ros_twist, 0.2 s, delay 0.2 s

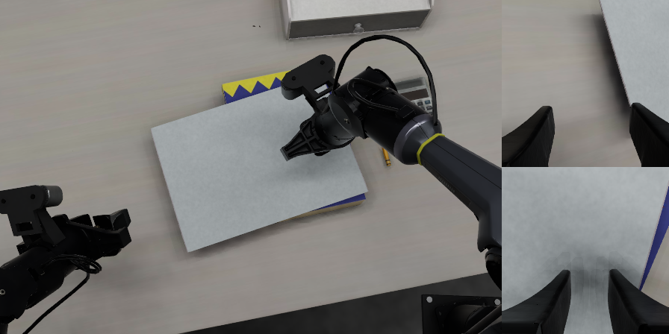R 321 -125 81, 15 7 -99, 39 -92 0, 27. L 222 208 128, 48 -38 -79, -8 -92 39, 59. Camera 75 19 892, 25 -3 -97, -13 -99 0

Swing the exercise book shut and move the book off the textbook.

right_twist: {linear: {x: 0.000, y: 0.000, z: 0.000}, angular: {x: 0.01, y: -0.01, z: 0.00}}
right_gripper: {position: 0.028}
left_twist: {linear: {x: 0.069, y: -0.084, z: -0.055}, angular: {x: -0.59, y: 0.50, z: 0.04}}
left_gripper: {position: 0.058}
